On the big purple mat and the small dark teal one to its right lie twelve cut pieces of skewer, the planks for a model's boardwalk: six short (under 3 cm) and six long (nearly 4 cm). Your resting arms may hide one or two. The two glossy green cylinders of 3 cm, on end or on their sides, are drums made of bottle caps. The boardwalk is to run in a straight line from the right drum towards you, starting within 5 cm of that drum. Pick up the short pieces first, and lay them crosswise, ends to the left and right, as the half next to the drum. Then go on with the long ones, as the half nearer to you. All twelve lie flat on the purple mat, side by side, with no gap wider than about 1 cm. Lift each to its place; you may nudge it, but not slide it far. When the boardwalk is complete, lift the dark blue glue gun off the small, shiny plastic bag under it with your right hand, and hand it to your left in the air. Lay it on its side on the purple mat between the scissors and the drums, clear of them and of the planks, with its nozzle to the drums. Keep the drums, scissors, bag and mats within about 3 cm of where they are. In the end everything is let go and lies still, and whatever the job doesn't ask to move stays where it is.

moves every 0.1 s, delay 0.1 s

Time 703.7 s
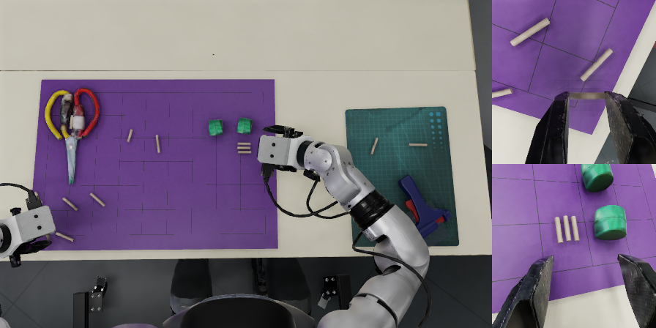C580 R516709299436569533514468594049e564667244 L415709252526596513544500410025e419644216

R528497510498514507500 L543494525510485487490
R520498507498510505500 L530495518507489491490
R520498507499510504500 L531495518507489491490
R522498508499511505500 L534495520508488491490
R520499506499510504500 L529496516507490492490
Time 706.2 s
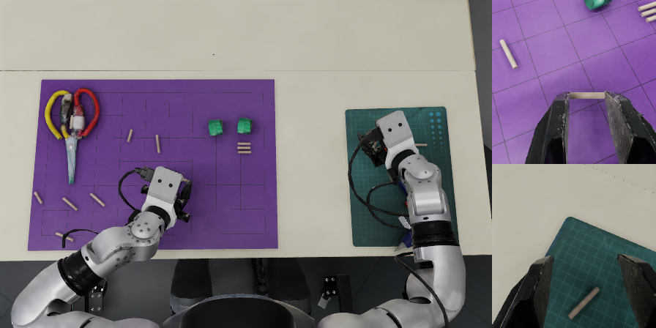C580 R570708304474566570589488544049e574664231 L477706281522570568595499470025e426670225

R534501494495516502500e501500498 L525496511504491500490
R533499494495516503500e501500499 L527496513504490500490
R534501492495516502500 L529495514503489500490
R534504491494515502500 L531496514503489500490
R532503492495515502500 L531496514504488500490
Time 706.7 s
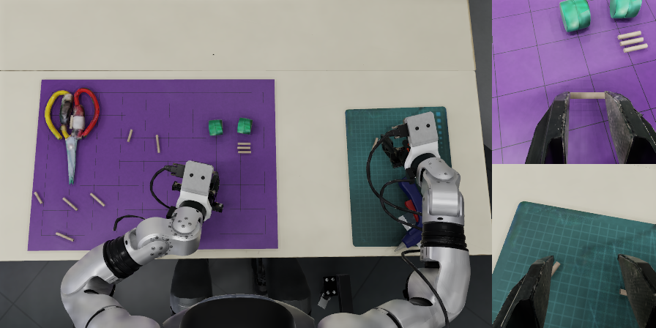C580 R582709302487570570597494524049e575664231 L490706286512568572599499484025e439681233

R524503494496511501500 L519495511504492501490
R519505494497509501500 L516497511504493501490
R517506495497508501500 L516498511504494500490
R517508494497507502500 L521498511504494499490
R514506495498505501500 L515496509504495499490
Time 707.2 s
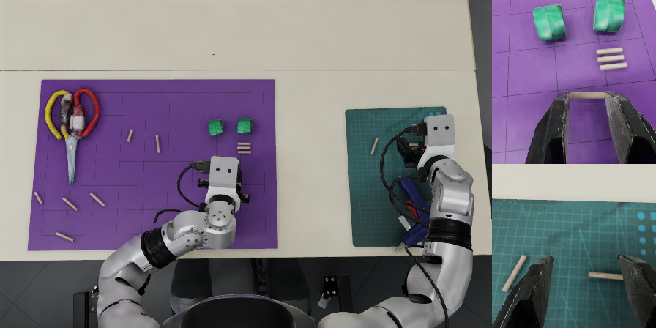C580 R590710300496573568599497510049e574663233 L499709290502568574600501497025e452686237

R512507494498504500500 L512497508504496499490
R509506495498504500500 L512496507504497499490
R508505496498503500500 L513496507504498499490
R509504496498503500500 L512495507504498499490
R509505496498503500500 L512495507504499498490
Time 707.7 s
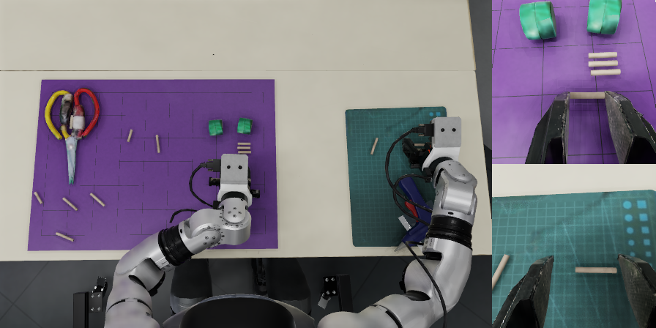C580 R593712299499575567600499504049e573663234 L502712292495567574600502504025e458687238

R508505496498503500500 L513495506504499498490
R508505496 L513494506504499498490
R506504496 L511492505504500498490
R505503496 L508491505504500498490e507501499
R503502497 L508490504503501498490e506501499
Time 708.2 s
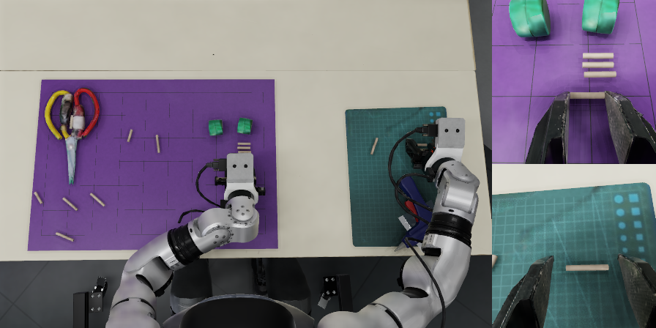C580 R595713299500575566600499501049e573663235 L503713293493567574600503507025e461688238

R503502496 L506490503503501498490
R503502496 L505491503503501498490
R503502497 L506491503503501498490
R503501497 L506492502502501498490
R502501498 L504494502
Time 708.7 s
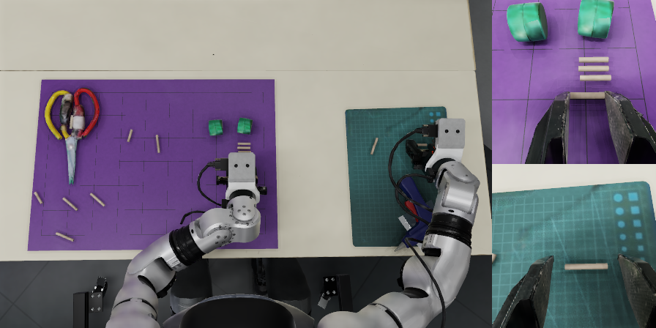C580 R595713298500575566600499501049e573663235 L505712293494566575600502507025e462688237

R501501498 L503496501
L502498501
hold
hold
hold
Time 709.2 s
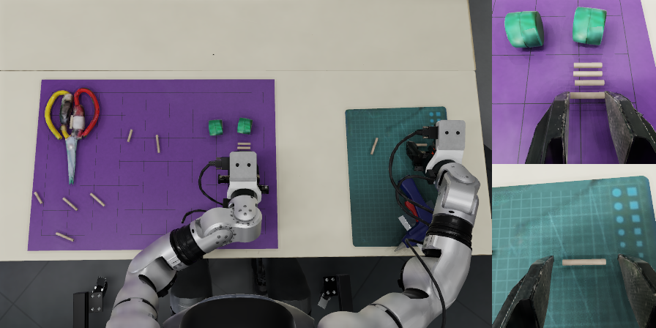C580 R595714298500576565600499501049e573664235 L505711294495565576600501506025e462688238

hold
L501504503
L502508506
L502509506
L501508503
L500505501
L500504500
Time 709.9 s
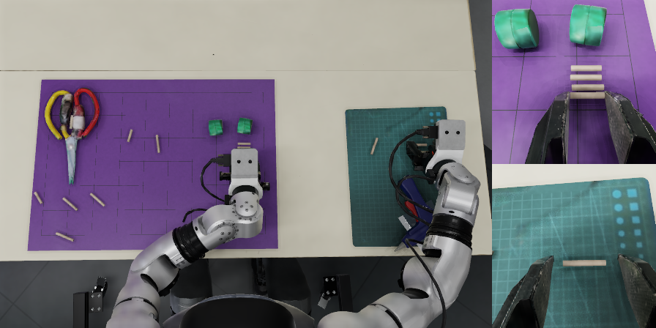C580 R595714298500576565600499501049e573663235 L506713296495565576600501507025e463688238

L500503499
L500502499
L500502499
L500502499
L500502499500500500514
L500501499500500500508
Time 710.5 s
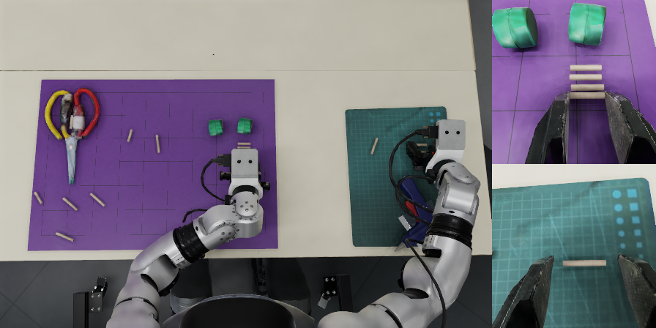C580 R595714298500576565600499501049e573663235 L506713296495565576600501506027e463688238

hold
hold
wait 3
L500498500
L500496500
L500492500
